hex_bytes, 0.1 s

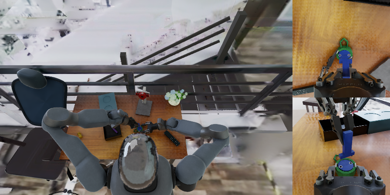R -67 1256 508, -86 50 8, 9 1 100, 52. L -80 1182 508, 45 87 18, -37 0 93, 18. Camera 1268, -1 84 55, 100 1 0

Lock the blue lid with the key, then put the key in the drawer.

800800800800800800E5D7FD8037F9800800800FFF
